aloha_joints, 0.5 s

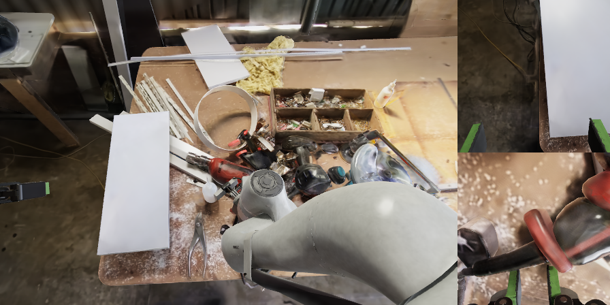R joints 16 7 15 -157 11 165 -21, 338 -94 28, -1 9 -100, 68 -73 -7, 26. L joints 6 -62 7 -160 1 125 9, 348 367 381, 46 0 -89, 2 -100 1, 88. Camera 132 -32 886, 48 -2 -88, -5 -100 0
[0.101, -1.080, 0.117, -2.798, 0.025, 2.184, 0.159, 1.00, 0.284, 0.117, 0.257, -2.746, 0.185, 2.881, -0.368, 0.30]

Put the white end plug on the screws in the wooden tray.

[0.101, -1.080, 0.117, -2.798, 0.025, 2.184, 0.159, 1.00, 0.310, 0.176, 0.229, -2.727, 0.132, 2.925, -0.317, 0.30]
